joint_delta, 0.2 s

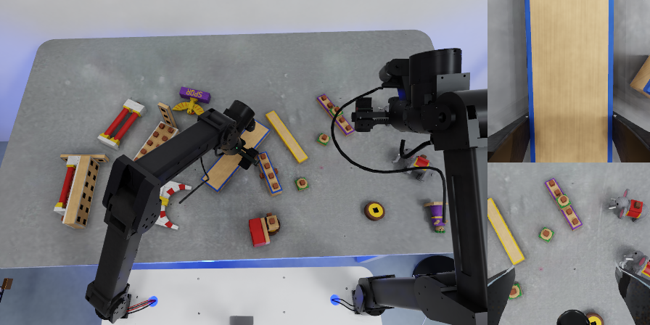R joints 6 85 111 -81 5 4, 338 -290 322, 55 -3 -84, -2 -100 2, 80. L joints -34 130 105 -49 0 3, 404 10 20, 19 -15 -97, -63 -78 0, 63. Camera 5 -8 847, 41 0 -91, -1 -100 0

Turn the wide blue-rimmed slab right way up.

R500500500500500500499 L503463508476510476459
